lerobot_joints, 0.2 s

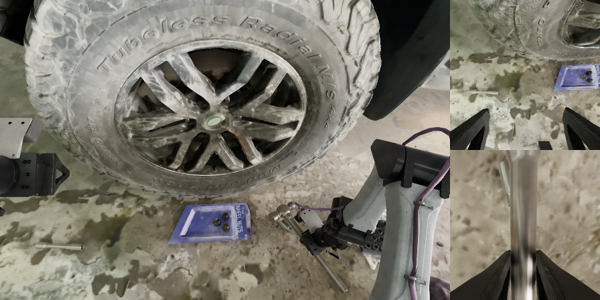R joints -20 161 52 26 -16 -48, 279 -280 51, 22 22 -95, 50 -86 -9, 21. L joints 28 70 53 -46 14 23, 278 327 478, 52 -1 -86, 0 -100 1, 66. Camera 45 -3 872, 59 -1 -81, -1 -100 1
{"right_j1.pos": -19.9, "right_j2.pos": 161.0, "right_j3.pos": 52.4, "right_j4.pos": 26.2, "right_j5.pos": -16.3, "right_j6.pos": -48.0, "right_grip.pos": 24, "left_j1.pos": 27.5, "left_j2.pos": 69.6, "left_j3.pos": 53.5, "left_j4.pos": -45.9, "left_j5.pos": 14.3, "left_j6.pos": 23.5, "left_grip.pos": 74}

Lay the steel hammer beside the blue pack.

{"right_j1.pos": -17.0, "right_j2.pos": 151.6, "right_j3.pos": 44.4, "right_j4.pos": 36.9, "right_j5.pos": -15.7, "right_j6.pos": -42.6, "right_grip.pos": 0, "left_j1.pos": 31.1, "left_j2.pos": 72.5, "left_j3.pos": 46.6, "left_j4.pos": -34.3, "left_j5.pos": 18.4, "left_j6.pos": 27.6, "left_grip.pos": 74}
